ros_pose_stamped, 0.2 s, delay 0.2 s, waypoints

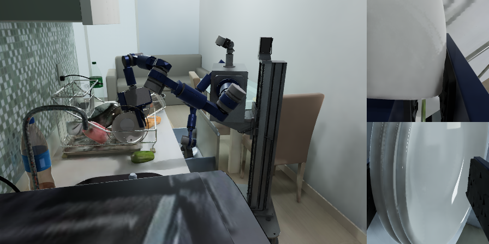R 301 -374 -352, 35 -74 -58, 24 -53 82, 51. L 399 316 119, -25 14 -96, -54 -84 2, 9. Camera 37 1488 573, 13 -93 -34, -99 -14 0
right_pose: {position: {x: 0.3014, y: -0.3739, z: -0.3523}, orientation: {x: 0.868, y: 0.190, z: 0.101, w: 0.448}}
right_gripper: {position: 0.0508}
left_pose: {position: {x: 0.3992, y: 0.3156, z: 0.1190}, orientation: {x: -0.949, y: 0.281, z: 0.141, w: 0.030}}
left_gripper: {position: 0.0089}

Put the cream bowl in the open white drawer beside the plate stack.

right_pose: {position: {x: 0.2887, y: -0.3555, z: -0.3323}, orientation: {x: 0.871, y: 0.190, z: 0.100, w: 0.441}}
right_gripper: {position: 0.0512}
left_pose: {position: {x: 0.3992, y: 0.3156, z: 0.1340}, orientation: {x: -0.951, y: 0.286, z: 0.119, w: -0.010}}
left_gripper: {position: 0.0000}
